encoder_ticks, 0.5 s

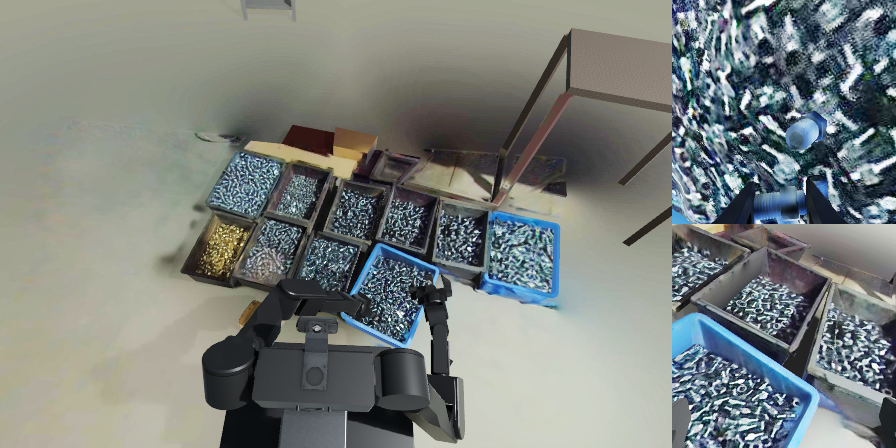R joints 9 28 -12 -104 -14 11 28, 423 -378 336, 93 -1 -36, 9 -96 27, 99. L joints 51 11 -116 44 15 -15 -19, 392 -170 94, 28 -41 -87, -74 48 -47, 26. Camera -160 -41 1577, 55 1 -84, 4 -100 1
2146,2362,1915,866,1883,2177,2367,99,2624,2172,723,2552,2219,1879,1828,26

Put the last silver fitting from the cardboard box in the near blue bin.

2146,2362,1915,866,1883,2177,2367,99,2611,2176,751,2531,2188,1874,1832,0
